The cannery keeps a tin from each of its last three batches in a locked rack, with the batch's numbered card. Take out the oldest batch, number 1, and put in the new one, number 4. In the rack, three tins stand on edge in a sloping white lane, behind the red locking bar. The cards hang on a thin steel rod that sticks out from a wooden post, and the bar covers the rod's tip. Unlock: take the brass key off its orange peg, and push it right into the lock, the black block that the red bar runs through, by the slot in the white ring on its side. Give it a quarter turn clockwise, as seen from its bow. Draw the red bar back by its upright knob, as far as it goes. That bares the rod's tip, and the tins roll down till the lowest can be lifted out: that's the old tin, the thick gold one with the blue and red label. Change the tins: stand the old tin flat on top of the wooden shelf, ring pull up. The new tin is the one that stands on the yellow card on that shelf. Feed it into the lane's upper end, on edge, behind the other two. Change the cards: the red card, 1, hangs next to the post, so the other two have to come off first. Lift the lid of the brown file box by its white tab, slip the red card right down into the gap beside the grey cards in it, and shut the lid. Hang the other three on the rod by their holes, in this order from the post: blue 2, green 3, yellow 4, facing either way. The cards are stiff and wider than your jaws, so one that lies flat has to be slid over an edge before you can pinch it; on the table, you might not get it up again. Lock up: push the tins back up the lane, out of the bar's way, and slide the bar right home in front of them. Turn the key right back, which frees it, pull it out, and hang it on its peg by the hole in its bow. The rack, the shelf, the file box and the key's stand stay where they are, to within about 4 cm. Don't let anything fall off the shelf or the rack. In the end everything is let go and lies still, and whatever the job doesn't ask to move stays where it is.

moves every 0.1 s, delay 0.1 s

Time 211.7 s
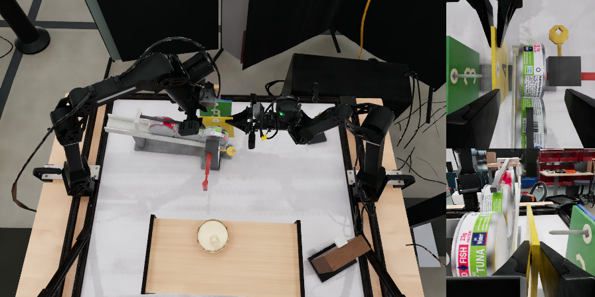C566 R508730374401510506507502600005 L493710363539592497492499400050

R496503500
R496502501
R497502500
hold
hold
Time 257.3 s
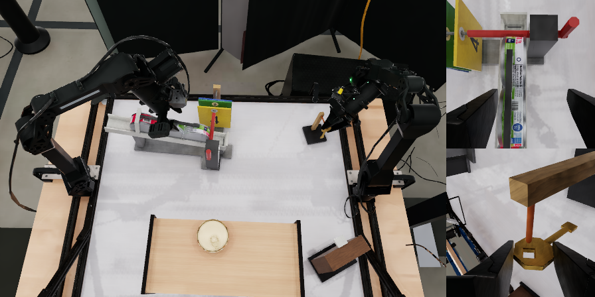C566 R590740372436564457567574511030 L475705359539592496493499400054

R498500504
R498500504
R499500505
R499500505
R499500503
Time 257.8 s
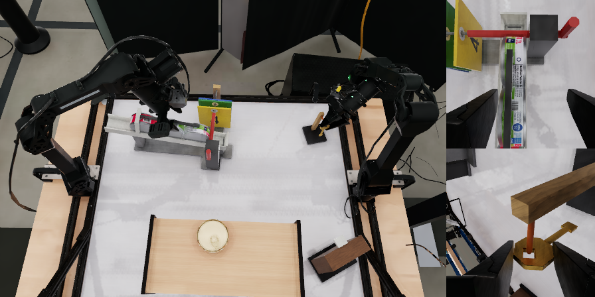C566 R590740374436564457567574511030 L475705359539592496493499400054

R499500503
R499500503
R499500504
R499500505
R499500503
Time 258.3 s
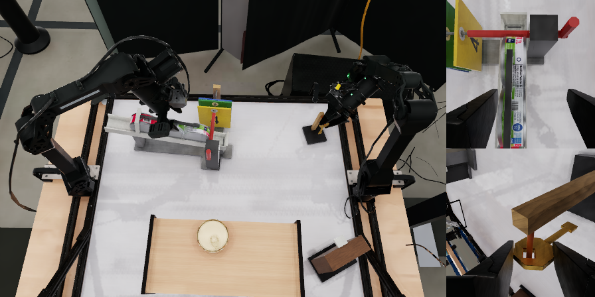C566 R589740376436564457567574511030 L475705359539592496493499400054

R499500503
R499500504
R499500505
R499500505
R499500503
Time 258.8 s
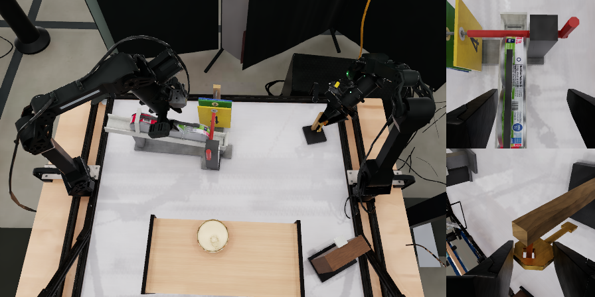C566 R589740378436564457567574511030 L475705359539592496493499400054

R499501501
R500502501
R500502501
hold
hold
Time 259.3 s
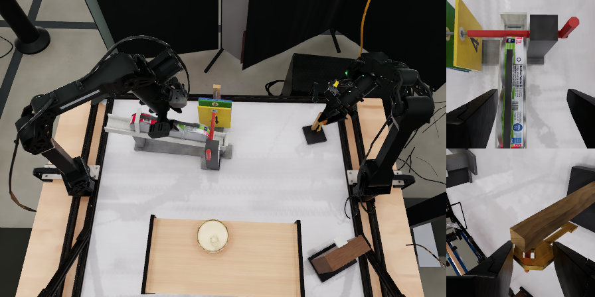C566 R589741379436564457567574511030 L475705359539592496493499400054

hold
R500500500500500500517
R500500500500500500517
R500500499500500500515
hold
hold
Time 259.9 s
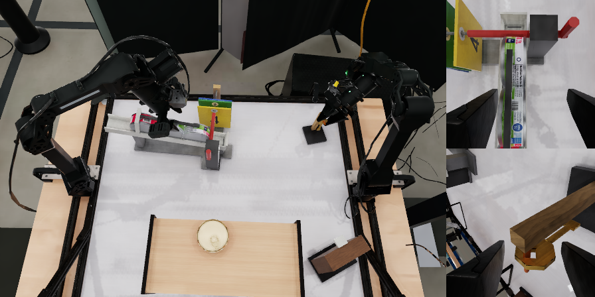C566 R589741379436564457567574511045 L475705359539592496493499400054

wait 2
R507493504501500498500
R515485509502500497500
R514486509502500497500
R508492505
R512491497504499494500
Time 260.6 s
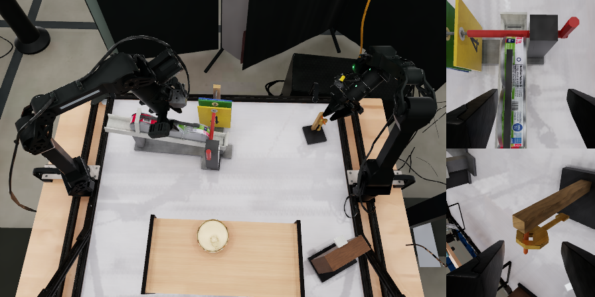C566 R593736381438566458569572512045 L475705359539592496493499400054

R519488490508500489500
R516490491507500490500
R509495494503500494500
R503498498
hold
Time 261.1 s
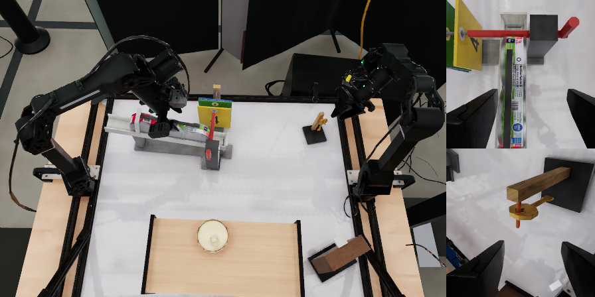C566 R599732379447577464577562518045 L475705359539592496493499400054

hold
hold
hold
hold
hold
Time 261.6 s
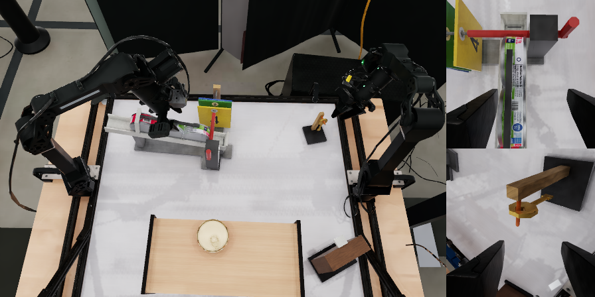C566 R599732379447577464577562518045 L475705359539592496493499400054

hold
hold
hold
hold
hold
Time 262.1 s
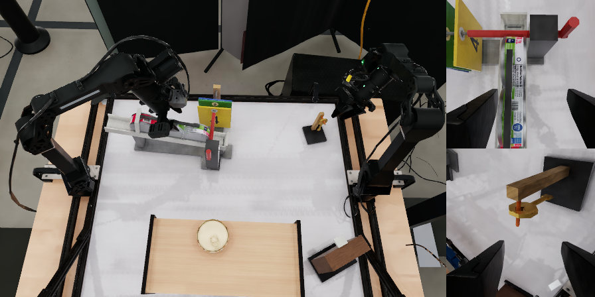C566 R599732379447577464577562518045 L475705359539592496493499400054

hold
hold
hold
hold
hold
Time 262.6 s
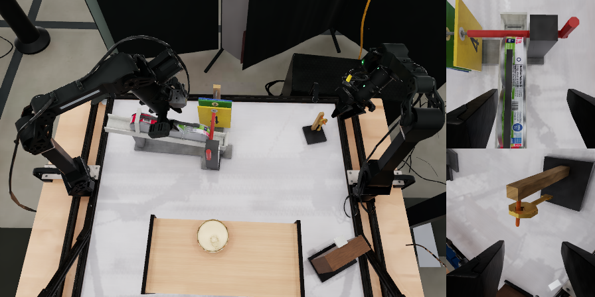C566 R599732379447577464577561518045 L475705359539592496493499400054

done
